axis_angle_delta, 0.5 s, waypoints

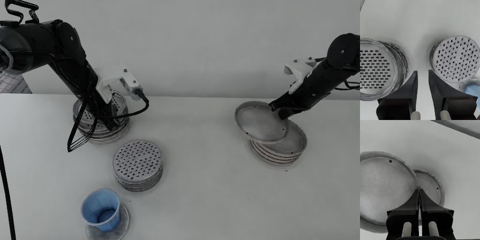R 434 -247 109, 28 10 -96, 36 -93 0, 2. L 385 200 123, 14 -21 -97, -84 -54 -1, 17. Camera 23 48 496, 70 -3 -71, -1 -100 3

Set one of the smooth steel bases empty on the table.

right position: 1.9 10.3 -0.4; rotation: 0.00 -0.12 0.99 12.0; gripper: 0.0
left rotation: 0.18 -0.25 -0.95 0.1; gripper: 1.6
